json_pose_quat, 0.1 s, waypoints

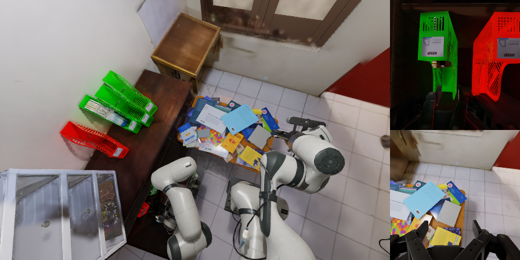R 348 -278 399, 49 -1 -87, 0 -100 2, 89. L -322 483 -122, 15 97 -16, -99 15 -1, 38. Camera 67 1 1128, 24 22 -95, 29 -95 -15
{"right": {"position": [0.348, -0.278, 0.399], "rotation": [0.009, 0.968, 0.003, 0.252], "gripper": 0.089}, "left": {"position": [-0.322, 0.483, -0.122], "rotation": [0.494, -0.500, 0.576, 0.417], "gripper": 0.038}}

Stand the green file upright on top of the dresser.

{"left": {"position": [-0.318, 0.486, -0.126], "rotation": [0.498, -0.491, 0.572, 0.428]}}
